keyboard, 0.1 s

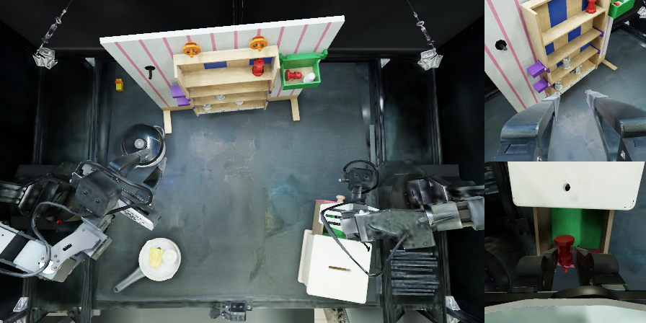R 276 726 -63, 23 97 2, -96 22 14, 18. L -153 518 61, 49 40 77, 84 1 -54, 26. Camera 855, 1 99 11, 100 -1 0

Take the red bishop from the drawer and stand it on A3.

R> a7 r2 w4 i2 q1 x18 L> x1
